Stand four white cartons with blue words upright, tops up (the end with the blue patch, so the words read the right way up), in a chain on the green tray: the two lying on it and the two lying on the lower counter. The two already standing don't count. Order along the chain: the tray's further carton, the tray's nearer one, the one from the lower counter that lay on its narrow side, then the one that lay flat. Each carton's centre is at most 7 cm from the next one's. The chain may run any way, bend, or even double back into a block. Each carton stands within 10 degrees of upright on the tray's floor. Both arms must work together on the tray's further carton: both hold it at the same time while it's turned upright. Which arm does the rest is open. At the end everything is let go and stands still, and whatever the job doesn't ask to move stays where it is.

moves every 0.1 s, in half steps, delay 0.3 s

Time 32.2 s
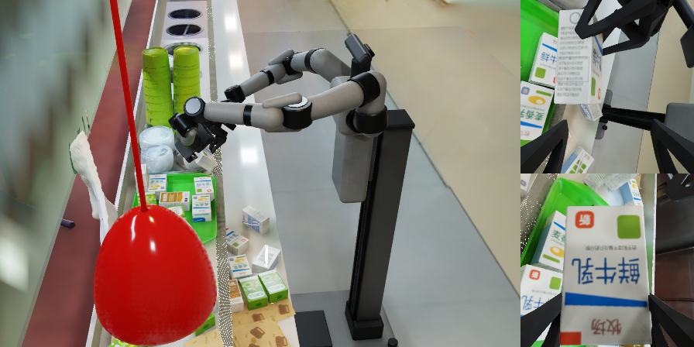C534 R447756652467553422433429479060e530717747 L452740632530569566575440529067e521684588

R514460479495490514490 L502498500
R514460479495492514490
R514458477493492513490
R514458477493492511490 Le501492508
R512460479495492512490 Le501492508
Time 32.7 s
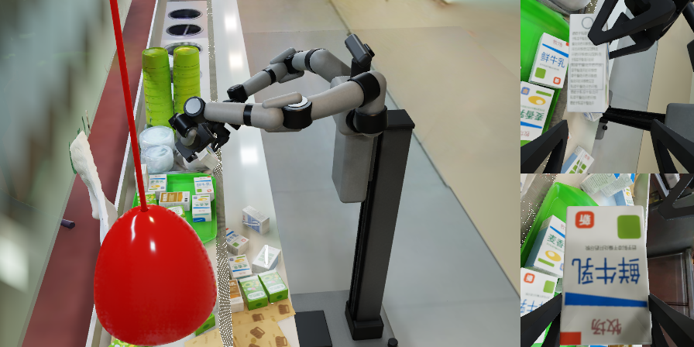C534 R449754651466550420440423478060e532716749 L452740632530569566575440529067e521684588

R510464481495492510490 L496498498
R510464481493492507490 L498496500
R508466483493494505490
R506468484495494508490
R506468484495494508490
